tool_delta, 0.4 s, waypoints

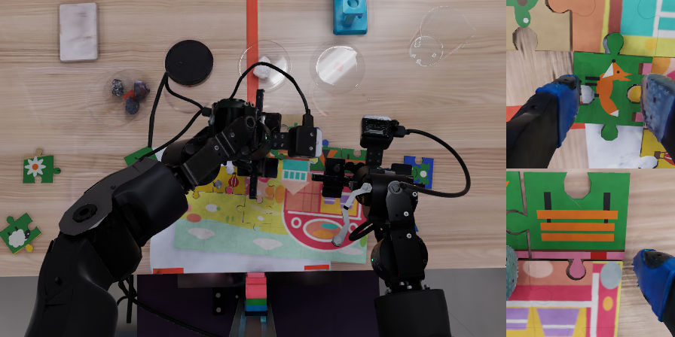R 173 832 87, 2 97 25, 100 0 -8, 61. L 28 824 120, 27 96 -3, -7 -1 -100, 31. Camera 848, 0 99 11, 100 0 0

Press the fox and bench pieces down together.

R500500500500500500499 L494498501502501501481
